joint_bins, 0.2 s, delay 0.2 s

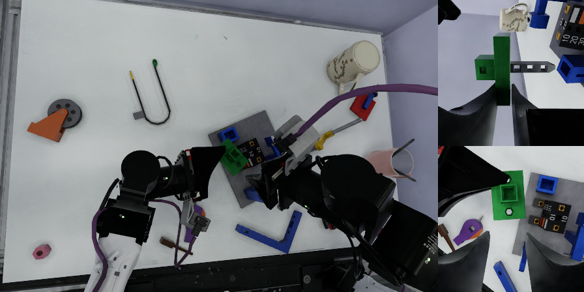R joints 45 97 99 -49 0 13, 302 10 236, 47 49 -73, 58 -80 -15, 40. L joints -15 89 40 29 64 98, 342 72 176, 16 -98 -14, -18 11 -98, 14. Camera 297 199 700, 12 -23 -97, -2 -97 23

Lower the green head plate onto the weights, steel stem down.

128 129 129 128 127 128 124 128 128 127 130 129 129 0
